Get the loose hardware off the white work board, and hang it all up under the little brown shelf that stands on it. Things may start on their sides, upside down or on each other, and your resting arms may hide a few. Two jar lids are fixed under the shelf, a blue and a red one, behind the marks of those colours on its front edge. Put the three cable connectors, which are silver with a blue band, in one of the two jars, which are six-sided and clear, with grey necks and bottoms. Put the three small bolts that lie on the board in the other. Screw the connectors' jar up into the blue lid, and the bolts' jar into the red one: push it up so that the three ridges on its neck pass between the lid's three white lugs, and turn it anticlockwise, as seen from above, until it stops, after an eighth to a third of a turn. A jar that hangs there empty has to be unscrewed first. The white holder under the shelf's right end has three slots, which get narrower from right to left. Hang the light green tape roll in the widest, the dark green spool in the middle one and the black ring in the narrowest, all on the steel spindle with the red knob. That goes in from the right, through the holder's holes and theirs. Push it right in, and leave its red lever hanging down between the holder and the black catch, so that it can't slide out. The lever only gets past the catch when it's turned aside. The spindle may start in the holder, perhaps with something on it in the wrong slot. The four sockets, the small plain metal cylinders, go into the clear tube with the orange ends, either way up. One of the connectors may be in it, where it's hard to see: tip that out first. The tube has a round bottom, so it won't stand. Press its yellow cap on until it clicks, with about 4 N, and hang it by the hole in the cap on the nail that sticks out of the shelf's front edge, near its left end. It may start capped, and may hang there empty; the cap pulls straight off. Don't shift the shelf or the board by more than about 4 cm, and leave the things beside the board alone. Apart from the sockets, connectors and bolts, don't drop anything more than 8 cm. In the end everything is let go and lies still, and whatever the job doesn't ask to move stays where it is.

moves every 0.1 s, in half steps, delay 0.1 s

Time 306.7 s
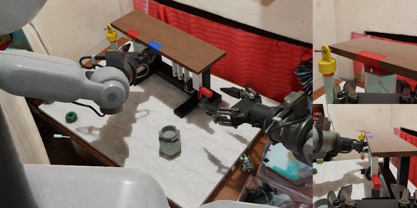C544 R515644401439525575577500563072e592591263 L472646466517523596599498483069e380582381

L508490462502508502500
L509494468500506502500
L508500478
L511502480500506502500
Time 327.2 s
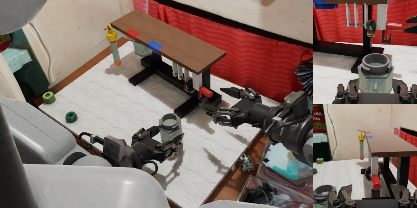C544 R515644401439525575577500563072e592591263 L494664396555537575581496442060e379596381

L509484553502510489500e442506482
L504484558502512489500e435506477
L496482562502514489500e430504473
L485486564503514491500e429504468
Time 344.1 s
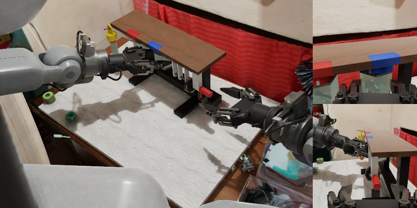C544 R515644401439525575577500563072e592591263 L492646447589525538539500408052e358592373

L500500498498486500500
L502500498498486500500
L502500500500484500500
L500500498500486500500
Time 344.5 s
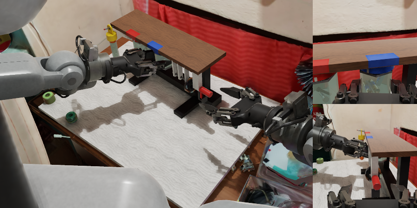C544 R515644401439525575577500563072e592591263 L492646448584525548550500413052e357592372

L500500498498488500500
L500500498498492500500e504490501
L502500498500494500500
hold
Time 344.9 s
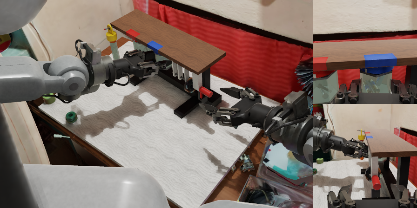C544 R515644401439525575577500563072e592591263 L492646448581525554556499417052e358591372

hold
hold
hold
L500500500500500500509
hold
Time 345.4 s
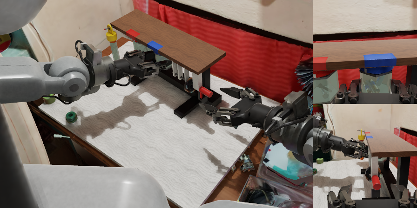C544 R515644401439525575577500563072e592591263 L492646448580525554556500417052e358591372

hold
hold
hold
L500500500500500500514
hold
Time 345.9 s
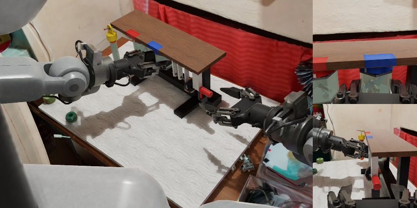C544 R515644401439525575577500563072e592591263 L492647448580525554556500417056e358591372

L500500500500500500496
L500500500500500500490
L500500500500500500493
hold
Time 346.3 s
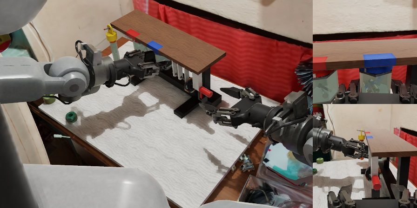C544 R515644401439525575577500563072e592591263 L492647448580525554556499417054e358591372

hold
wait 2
L500500500500500500516
L500500500500500500516
L500500500500500500510
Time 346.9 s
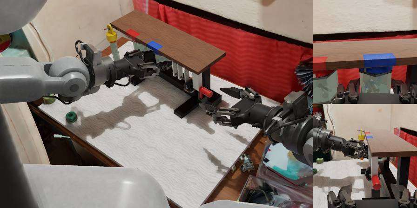C544 R515644401439525575577500563072e592591263 L492647448580525554556499417067e358591372

hold
hold
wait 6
L486496492
L475490482
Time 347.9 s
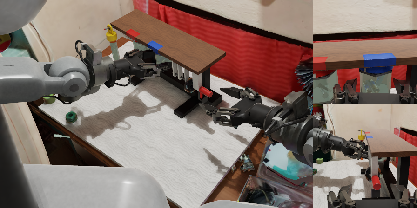C544 R515644401439525575577500563072e592591263 L492646447580525554556499417069e356590371

L468490481
L477492482
L481494485
L488496490
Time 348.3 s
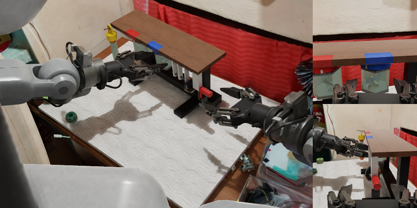C544 R515644401439525575577500563072e592591263 L486644444580525554556499417069e352589369

L489498494
L489498494
L489498494
L491498493
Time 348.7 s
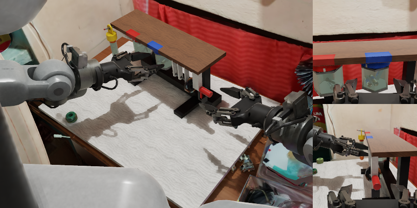C544 R515644401439525575577500563072e592591263 L484644442580525554556499417069e350589367

L491498493
L491498493
L491498493
L493498497
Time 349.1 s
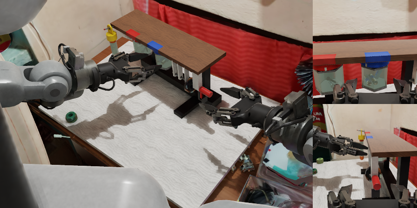C544 R515644401439525575577500563072e592591263 L483643441580525554556499417069e348588366

hold
hold
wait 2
R502500500e500502498
R508500501502498498500e499510494
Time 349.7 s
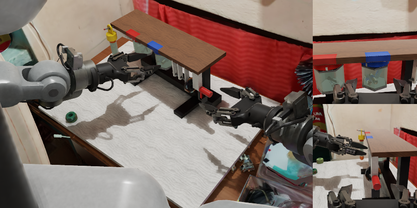C544 R515644401439525575577500563072e592592263 L482643441580525554556499417069e348588366

R514500502e496520490
R521498506500498500500e496530489
R518494509500496502500e497534492
R514490512502496502500e497532496
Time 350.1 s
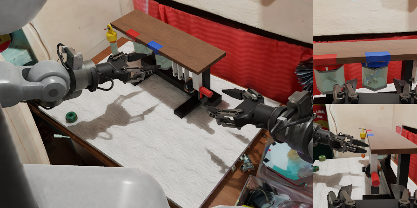C544 R517645400436526572575500566072e591595262 L482643441580525554556499417069e348588365

R508492509e498522498
R505494505e500510498
R502498502
hold
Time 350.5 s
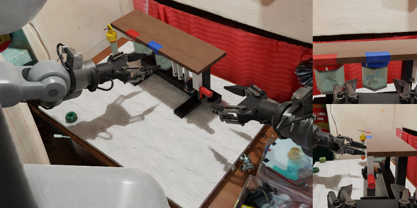C544 R517644402435525572574500567072e591598262 L482643441580525554556499417069e348588365

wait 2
R495502507500500500492
R490506514500500500492
R485506517500500500484
R483506517500500498484
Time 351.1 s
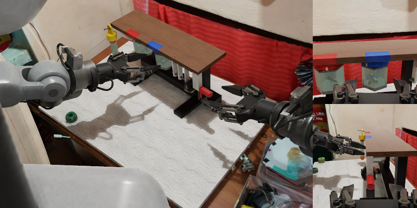C544 R516645404436525573575499566063e592597265 L482643441580525554556499417069e348588365

R487504508500498498484
R487504506500498500484
R490504510500500500484
R488506510500500500484
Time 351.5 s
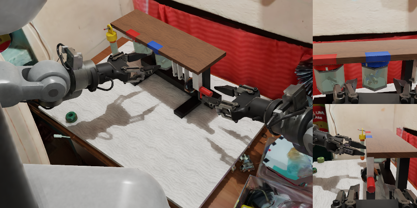C544 R514645406436525572575499567040e593595269 L482643441580525554556499417069e348588365

R490506510500500500490
R490508510498500500495
R490506510
R491506506
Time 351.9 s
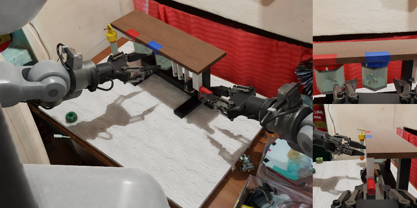C544 R512646408436525573575499566030e593594273 L482643441580525554556499417069e348588365

R494504503
hold
R500502500500500500492
R500502500500500500492
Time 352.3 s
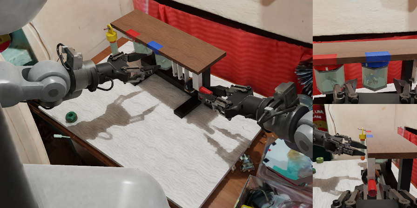C544 R512646408436525572575499567028e594593274 L482643441580525554556499417069e348588365

R500502500500500500484
R500502500500500500485
R500502500500500500488
R500504500500500500492
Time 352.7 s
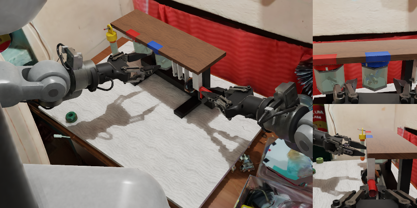C544 R512646408436525572575499567015e594593274 L482643441580525554556499417069e348588365

R500504500500500500494
R500502500498500500494
hold
hold
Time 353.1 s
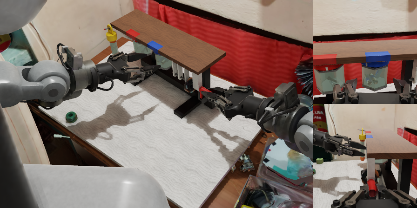C544 R512646408436525572575499567015e594593274 L482643441580525554556499417069e348588365

hold
hold
R500502500502500498490
R500500500
R500500500505500493490
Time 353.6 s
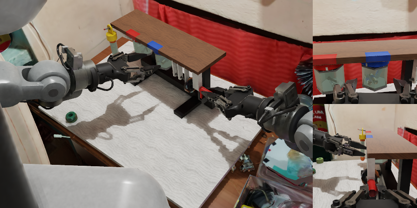C544 R512646408436525572574498567015e594593274 L482643441580525554556499417069e348588365

R500500500508500490490
R502500498510500488490
R502500498512500488490
R500500500516500485490
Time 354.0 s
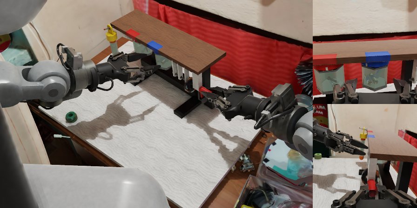C544 R512646408438525574573487567015e594593273 L482643441580525554556499417069e348588365

R500500500517502483490
R500500498517502481490
R500500498519500480490
R502500498521500480490
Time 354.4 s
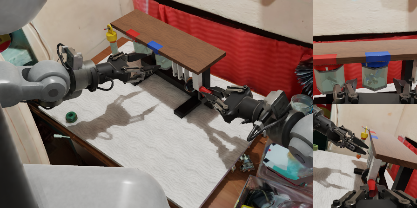C544 R512646409441524577570467563015e593593272 L482643441580525554556499417069e348588365

R502500498521500478490
R500500498521500478490
R500500498521502478490
R500500498519502479490
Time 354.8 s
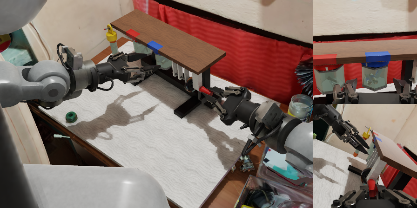C544 R512646409445521581563446556015e593594272 L482643441580525554556499417069e348588365

R500500498519500480490
R500500498519500480490
R500502500517500483490
R498500500516500485490
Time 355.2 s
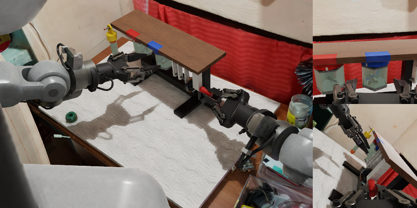C544 R512646409448518584554430548015e593593273 L482643441580525554556499417069e348588365

R498500500514500485490
R500500500510500488490
R500500498508500490490
R500500498505500495490
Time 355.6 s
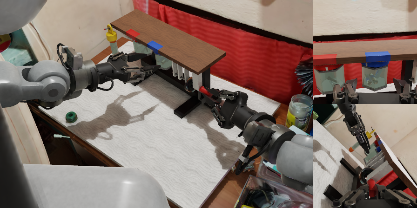C544 R512646409450516585547423542015e594593274 L482643441580525554556499417069e348588365

R500500500504500497490
hold
hold
hold
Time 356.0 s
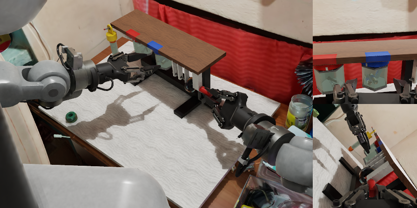C544 R512646409450515585546421540015e594593274 L482643441580525554556499417069e348588365

hold
L503502493493500495500e498502498
L510506478479500485500e498510498
L519506460465498474500e495518497
L524502451456498467500e493524495
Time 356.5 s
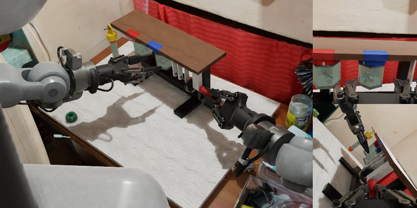C544 R512646409450515585545421540015e594593274 L484644437582525551556482419069e347590365

L522498453455498465500e493524493
L517492467462496468500e495520495
L510496478476496480500e497514496
L505496491490498492500e498506498
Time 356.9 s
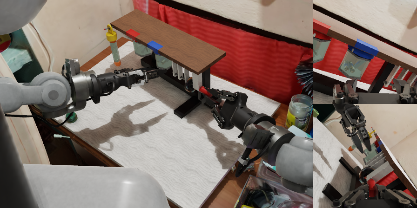C544 R512646409450515585545421540015e594593274 L488643430586520547550450429069e346593364

hold
hold
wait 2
L503502495496500499500e502502502
L513508482486502492500e505508503
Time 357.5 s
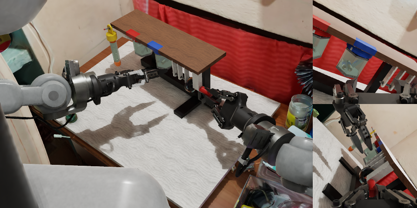C544 R512646409450515585545421540015e594593274 L488643429586520547550448431069e346595364

L526512465475504482500e509518505
L535516453465504476500e511526506
L538516449456502471500e514532508
L539512446451500466500e516536507
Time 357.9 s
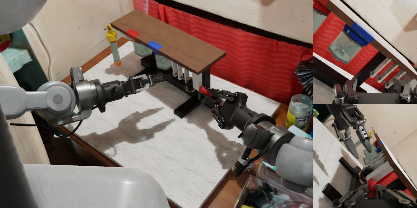C544 R512646409450515585546421540015e594593274 L494645421590515541537425446069e348599365

L538506451449500462500e517540507
L532506460449496462500e517542505
L524504474453492465500e517540503
L517506481458492469500e514538502
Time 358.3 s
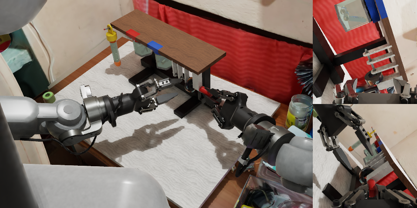C544 R512646409450515585545421540015e594593274 L499645414592506540517405475069e351605366

L512506490465492474500e512532500
L508508497472492480500e510524500
L504504499484496489500e506514499
L502502500495498497500e502506500
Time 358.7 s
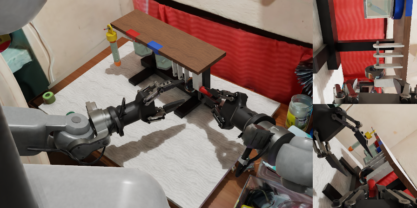C544 R512646409450515585546421540015e594593274 L501646412590500544500400500069e353611366

hold
hold
hold
hold
